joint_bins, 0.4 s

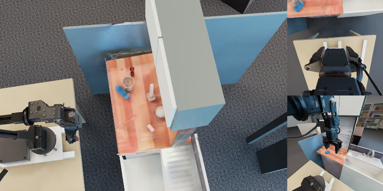R joints -4 -39 30 -1 97 -2, 131 -11 282, 4 -3 -100, -4 -100 3, 53. Camera 306 -245 1272, 4 29 -95, 99 -14 0

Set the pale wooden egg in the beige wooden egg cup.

140 165 128 129 92 146 255
